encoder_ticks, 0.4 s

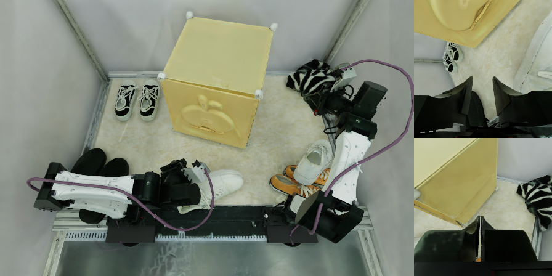R joints -29 66 68 -28 -52 -13, 332 -337 330, 86 43 -27, 40 -90 -16, 0. L joints -91 62 50 -53 -56 -11, 137 110 199, 84 -25 -49, -54 -53 -66, 38. Camera -172 -5 945, 49 2 -87, 0 -100 -2
1718,2803,2822,1727,1457,1905,0,1015,2756,2619,1448,1408,1920,38

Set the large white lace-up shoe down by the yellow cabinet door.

1718,2803,2822,1727,1457,1905,0,813,2903,2689,1273,1306,1733,38
